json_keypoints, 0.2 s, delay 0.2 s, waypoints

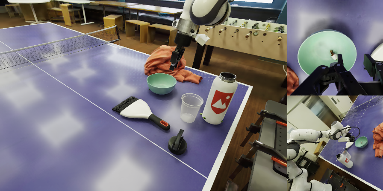R 633 -70 180, 13 14 -98, -17 98 12, 41. Camera 328 588 506, 48 -65 -58, -79 -61 2
{"arm": {"points": [617.1, -87.1, 297.7, 638.0, -99.8, 176.2, 627.6, -39.7, 183.7]}}

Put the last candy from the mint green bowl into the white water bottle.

{"arm": {"points": [682.1, -101.5, 226.0, 724.1, -101.7, 109.4, 681.7, -56.4, 110.5]}}
